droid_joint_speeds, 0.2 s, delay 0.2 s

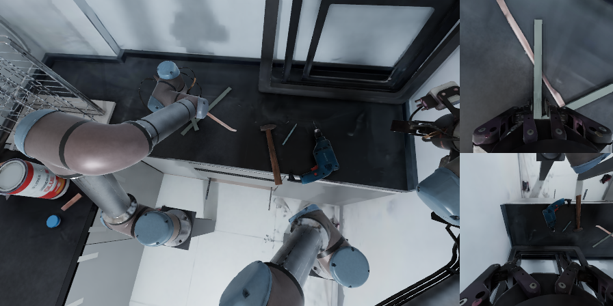R joints 45 -126 110 -95 -71 -40, 379 -385 429, 49 -2 -87, 1 100 -1, 87. L joints 82 -67 111 -134 -90 142, 563 374 31, 0 0 -100, 51 -86 0, 32. Camera 76 -4 967, 29 14 -95, 17 -98 -9

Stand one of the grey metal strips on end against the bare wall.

[0.00, 0.00, 0.00, 0.00, 0.00, 0.00, 0.00, 0.00, 0.02, 0.01, -0.02, 0.00, 0.00, 0.64]
